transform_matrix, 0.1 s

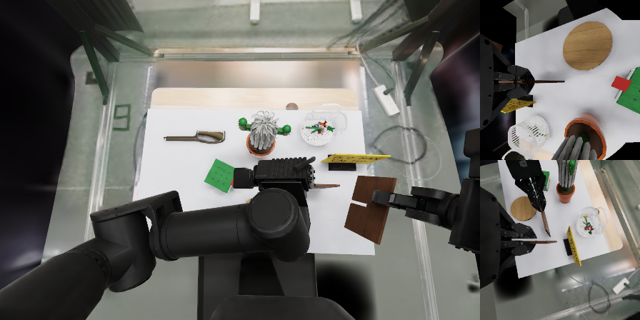R 164 -259 242, 14 11 -98, -25 -96 -15, 6. L 198 -109 137, 1 -38 -93, 100 -1 1, 6. Camera 152 43 729, 19 4 -98, 3 -100 -3
right matrix: 0.958 -0.250 0.145 0.164 -0.267 -0.957 0.113 -0.259 0.110 -0.146 -0.983 0.242; gripper: 0.006
left matrix: 0.013 1.000 0.009 0.198 0.927 -0.009 -0.376 -0.109 -0.376 0.013 -0.927 0.137; gripper: 0.006

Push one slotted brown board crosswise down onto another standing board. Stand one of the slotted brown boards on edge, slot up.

right matrix: 0.988 -0.123 0.094 0.198 -0.130 -0.989 0.073 -0.217 0.084 -0.084 -0.993 0.255; gripper: 0.000
left matrix: 0.004 1.000 0.004 0.199 0.929 -0.002 -0.369 -0.119 -0.369 0.005 -0.929 0.119; gripper: 0.000
